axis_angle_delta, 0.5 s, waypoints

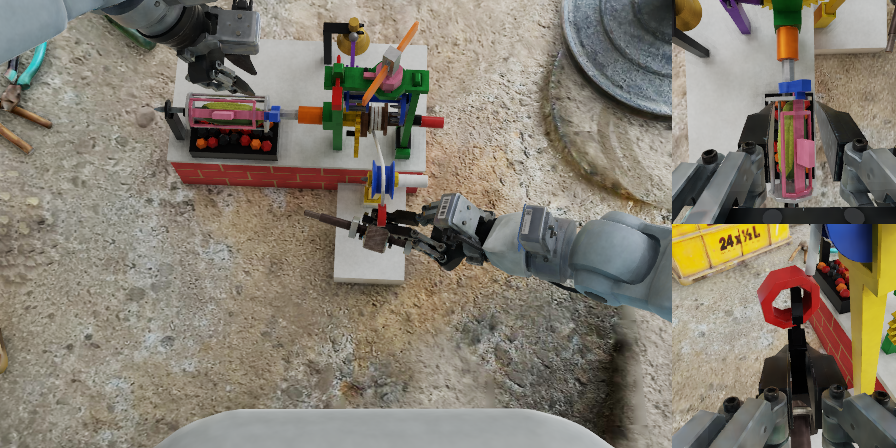R 363 -48 245, 27 85 -44, 95 -31 0, 10. L 527 118 323, 0 -40 -92, -100 5 -2, 27. Camera 104 12 1201, 26 0 -97, -1 -100 0

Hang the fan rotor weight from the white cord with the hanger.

right position: 0.5 0.0 -1.3; rotation: 0.07 -0.49 0.87 0.8; gripper: 0.0
left position: 0.0 0.1 -0.1; rotation: 1.00 0.03 -0.02 0.8; gripper: 2.8
